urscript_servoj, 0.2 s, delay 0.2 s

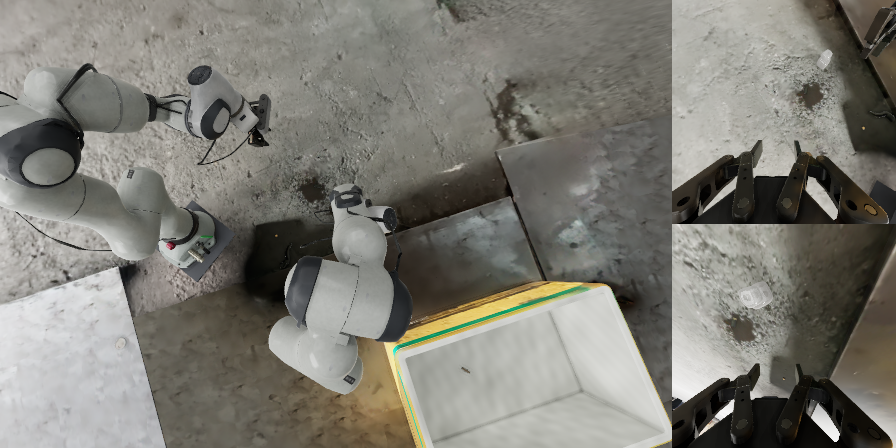R joints 7 19 13 -147 60 147 -5, 340 -91 130, -22 47 -85, -56 -78 -29, 60. L joints 126 10 -123 -156 -14 157 71, 437 278 251, 13 -24 -96, -84 -54 2, 54. Camera 199 -219 1274, 13 9 -99, 60 -80 0
servoj([0.1289, 0.3249, 0.2223, -2.5712, 1.0386, 2.5707, -0.0829]) # right
rq_move(81) # right
servoj([2.1957, 0.1711, -2.1535, -2.7252, -0.2406, 2.7378, 1.2467]) # left
rq_move(98) # left

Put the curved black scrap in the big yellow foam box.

servoj([0.3232, 0.1673, 0.3571, -2.7707, 0.8764, 2.7823, -0.1967]) # right
rq_move(90) # right
servoj([2.3314, 0.2194, -2.2538, -2.6929, -0.0977, 2.6826, 1.1137]) # left
rq_move(99) # left
